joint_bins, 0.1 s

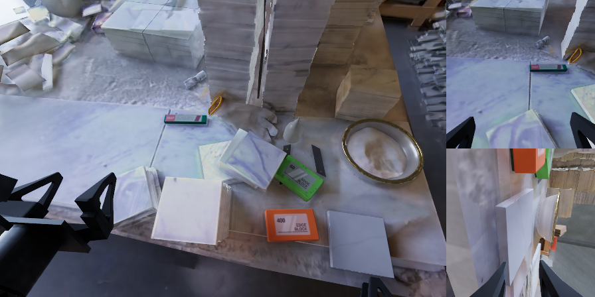R joints 41 -22 18 114 73 -30 -7, 326 -204 33, 94 -9 -32, 32 -3 95, 30. L joints -31 2 3 -127 3 27 1, 439 250 166, 93 1 -38, 1 -100 0, 89. Camera 349 8 448, 47 10 -88, 7 -99 -7

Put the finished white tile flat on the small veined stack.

128 129 129 124 128 129 121 87 128 128 128 128 128 128 128 252
